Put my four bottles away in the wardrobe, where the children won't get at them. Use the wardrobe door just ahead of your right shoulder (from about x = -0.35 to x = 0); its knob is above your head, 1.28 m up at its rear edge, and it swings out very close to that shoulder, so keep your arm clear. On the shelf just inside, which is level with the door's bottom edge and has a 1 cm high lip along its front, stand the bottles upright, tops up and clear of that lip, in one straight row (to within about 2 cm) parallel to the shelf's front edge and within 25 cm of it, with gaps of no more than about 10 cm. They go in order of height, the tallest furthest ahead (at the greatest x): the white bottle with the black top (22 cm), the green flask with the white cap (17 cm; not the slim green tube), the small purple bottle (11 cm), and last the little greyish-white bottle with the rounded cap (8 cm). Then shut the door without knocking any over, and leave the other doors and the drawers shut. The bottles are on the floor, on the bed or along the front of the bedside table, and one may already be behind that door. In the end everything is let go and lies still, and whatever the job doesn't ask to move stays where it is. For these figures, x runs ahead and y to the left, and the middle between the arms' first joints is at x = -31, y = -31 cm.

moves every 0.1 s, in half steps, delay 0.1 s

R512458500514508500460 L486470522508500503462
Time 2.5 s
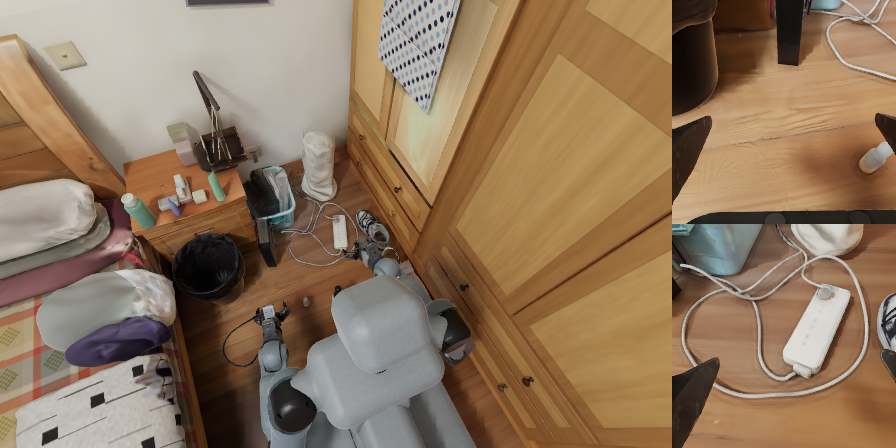C559 R517852435458557570586499552102e603807308 L432851363480558579597499525101e463797216

R526414502528516501460 L472438544515500505462
R529390497532520502468 L464420557519500507472
R535386498532522502487e516492464 L462420556517500507491e462512530
R535386496530520501500e519490473 L462422556517502507500e458510531
R526390488528518501500 L458420556517502507500
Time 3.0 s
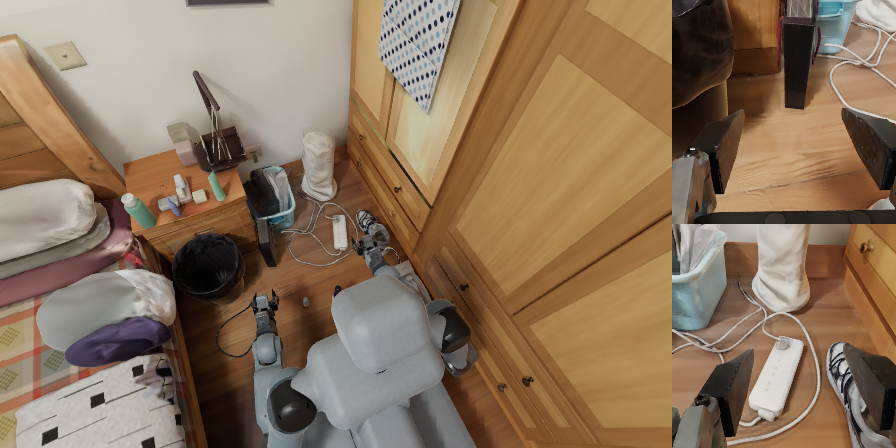C559 R526826437473535590593486533061e604807299 L424835376478545586597500525064e458800222

R525390486528518501500 L454426553515500507500
R525390484528518503500e507494485 L448430552515498507500
R527390484528518503500e512494492 L444434553513498506500
R525392484528516501500 L438438552513498506500e455506547
R521410485524514502500 L446450543510498504500e457502539
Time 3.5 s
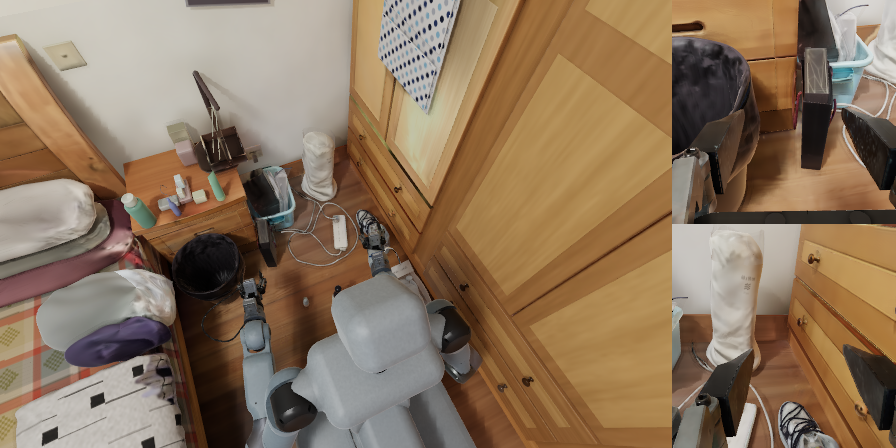C559 R535800435489512599597481513060e605806295 L413819388476534591597501525064e451803231

R518426487518512503500 L454464533506496503500
R517434487516510501500e507498509 L459470527506498503500
R510454492512506502500e514496515 L471480517
R508454491512506502500 L470480519504498503500
R514440488514508500500 L467476525504498501500
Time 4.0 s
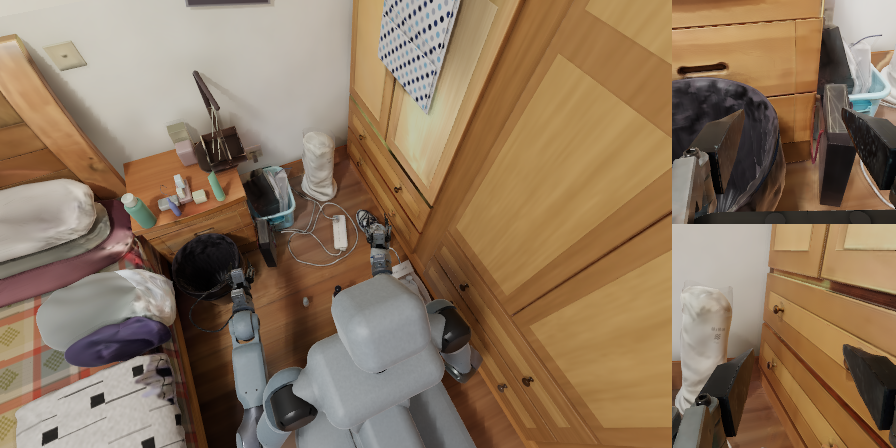C559 R541783433500497600598481500060e606805295 L403811395474528592596503527064e444803238

R517428487518510501500 L461472528506498501500e463492526
R510454492512506502500 L471480517e467490515
R508456491511506504500e505500517 L471484517502498502500
R516440489516510503500e504500523 L468480523502498502500
R517428487518510501500 L459472525504498503500
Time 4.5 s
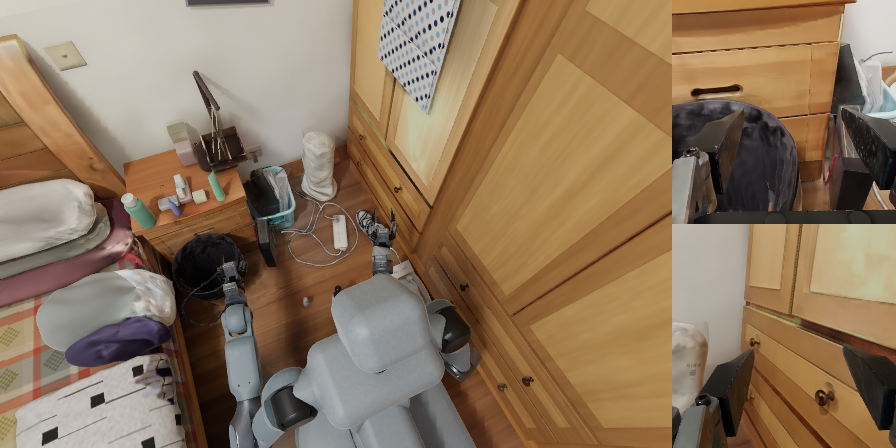C559 R547767430510482598598483487060e605806297 L395804401472525593596503528064e438802244

R510454490512506502500 L471482517
R510454490512506502500 L469482517502498500500
R517442487516510503500 L464478522504498501500e470488523
R521430485520512503500 L455470525e465486526
R510456490512506502500e504500525 L469484517
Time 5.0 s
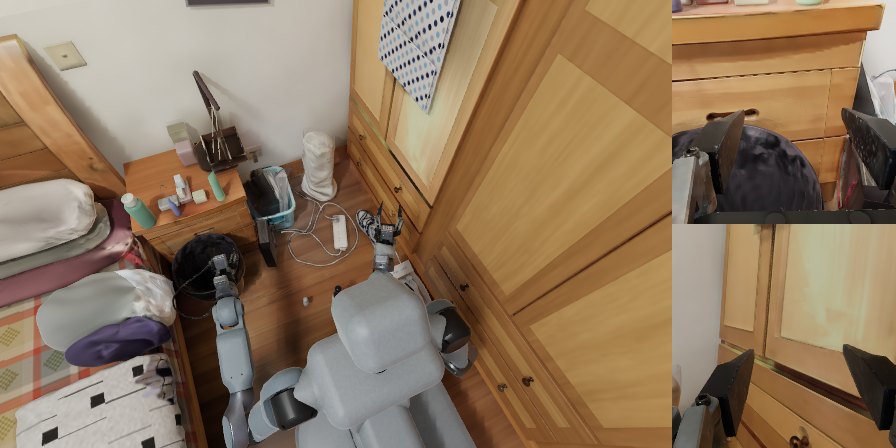C559 R552752427519469593596486476060e604807301 L386798406470522593595503530064e433801251

R510456488512506502500e505498527 L471484517502498500500
R515442484516510503500 L464480520502496500500
R519430483520510503500 L457474523
R510456488512506502500 L471482517502498500500e473486516
R515456486512508502500 L471482517e473484514
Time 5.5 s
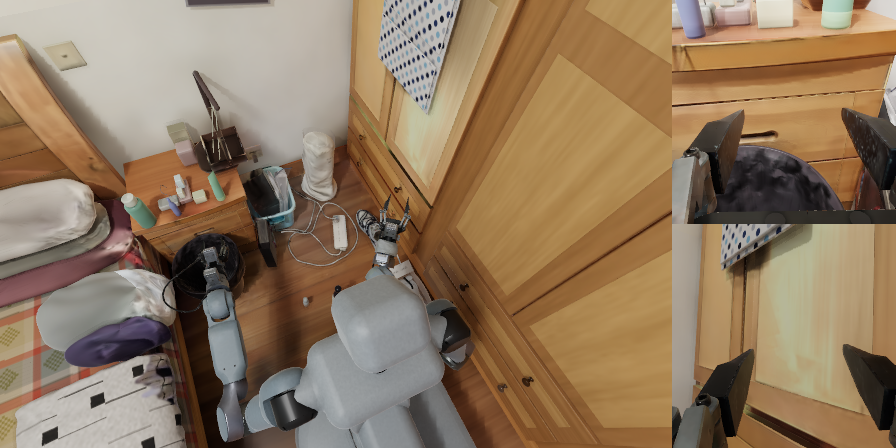C559 R556740424527458587594492467060e602807307 L378793411468520593595502532064e428799257

R521442483516510503500 L466482520502498500500
R524432480520512503500e494502537 L455472523
R517454487514508502500e500498533 L469482515
R511454486512506502500 L469482515502496500500
R516444480516510503500 L464480520
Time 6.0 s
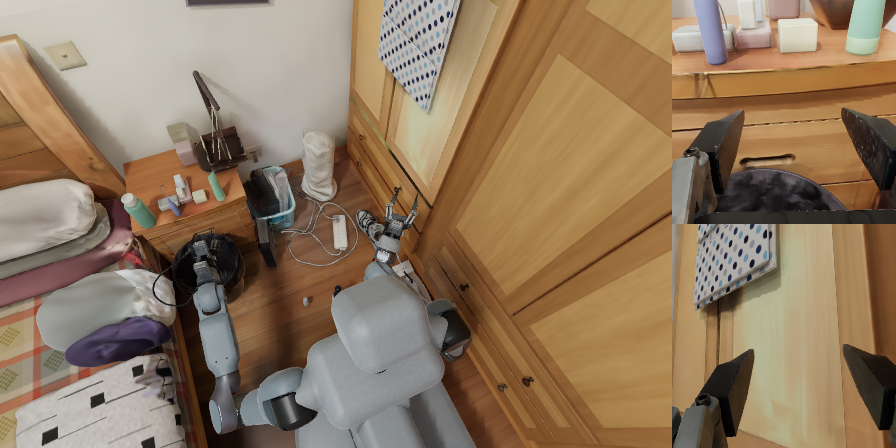C559 R562727420535448578591498458060e600808313 L370788415467518593594502533064e423796262

R522432477519512505500 L457474523e471478527
R515456486511506504500 L471482515e473480514
R517456485512508502500 L476486512500498502500
R526442478518512503500 L477488514500496500500
R531432475519514505500 L469482513
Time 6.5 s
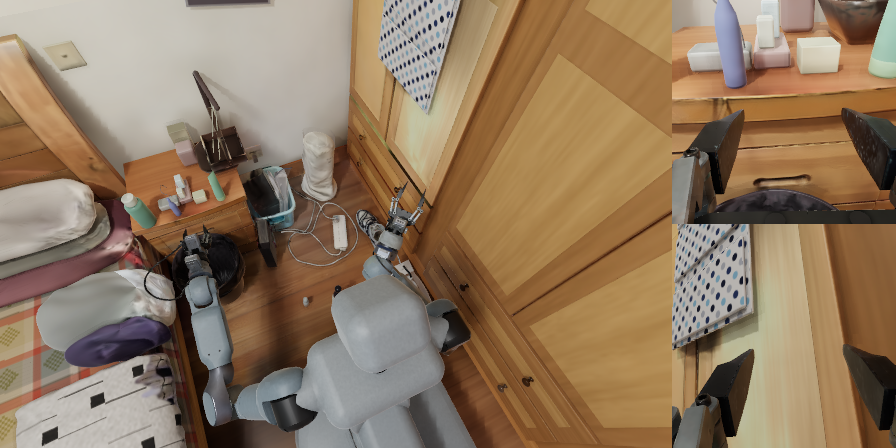C559 R566713415543439567587507451060e597808319 L362784419465518592594502535064e419793267

R521456485511510504500 L478488508
R521454483514510502500 L480490511
R526442476518512503500 L475488514500498500500e480480513
R531434471519514505500 L469482515e477478514
R521456481513510504500 L478488508
